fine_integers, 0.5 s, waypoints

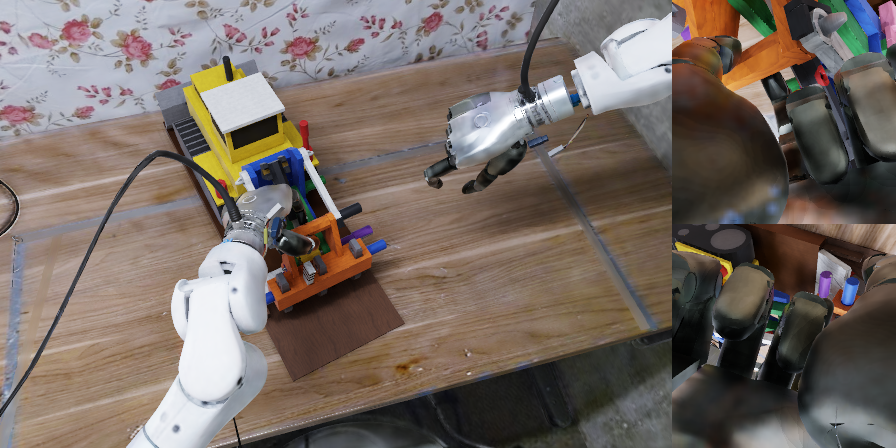R 519 -229 220, -11 25 -96, -37 -91 -19, 31, tips 50 -133 243, 52 -175 242, 48 -134 149, 70 -130 139, 78 -143 115. L 532 -6 175, 13 -49 -86, 98 20 3, 18, tips -23 143 236, -24 169 236, -7 147 143, 14 148 139, 24 161 123. Camera 64 92 893, 54 -16 -83, -29 -96 0
51854,-22900,21999,-28591,5259,2333,3123,5042,-13273,24347,5241,-17488,24247,4829,-13395,14915,7025,-13010,13906,7826,-14286,11538,53240,-584,17494,17101,20657,-4227,1778,-2335,14255,23610,-2398,16872,23619,-678,14747,14269,1380,14817,13908,2424,16120,12269

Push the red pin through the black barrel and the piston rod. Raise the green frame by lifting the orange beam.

51866,-22911,21996,-28602,5246,2345,3386,5059,-13326,24327,5257,-17409,24220,4829,-13396,14915,7021,-13014,13900,7826,-14286,11538,53883,-401,17195,17075,20760,-4225,0,-2324,14250,23614,-2400,16876,23620,-681,14752,14262,1380,14817,13907,2424,16120,12269
